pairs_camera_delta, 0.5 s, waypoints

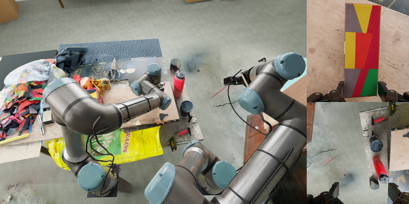R 383 -87 769, -1 5 100, -100 0 -1, 87. L 4 -18 1131, 0 51 86, 87 -42 25, 63. Camera 1046, 0 -50 -86

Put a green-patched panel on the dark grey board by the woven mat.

R: grip=+1 | L: position x=+0 y=-2 z=-4 rotation rx=+0.2 ry=+0.1 rz=-0.1 grip=-6
